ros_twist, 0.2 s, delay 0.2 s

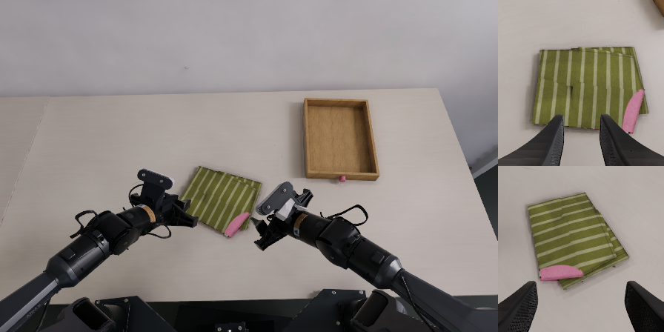R 226 -82 196, 50 50 -71, 71 -71 -1, 71. L 257 125 183, 54 -33 -77, -41 -91 11, 29. Camera -13 -45 887, 46 0 -89, -2 -100 -1

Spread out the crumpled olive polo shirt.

right_twist: {linear: {x: 0.000, y: 0.000, z: 0.000}, angular: {x: 0.00, y: 0.00, z: 0.00}}
right_gripper: {position: 0.070}
left_twist: {linear: {x: 0.069, y: -0.018, z: -0.044}, angular: {x: -0.12, y: 0.29, z: 0.63}}
left_gripper: {position: 0.028}
